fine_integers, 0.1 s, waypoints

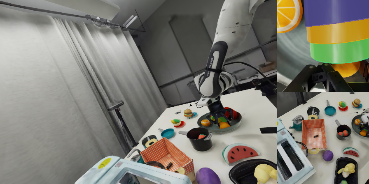R 481 -274 22, -3 6 -100, -96 -27 2, 47. Camera 343 449 469, 66 -75 -6, -69 -58 -44
48136,-27363,2236,-24762,18819,1006,4677

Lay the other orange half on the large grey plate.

48075,-27308,2399,-24719,18826,951,683
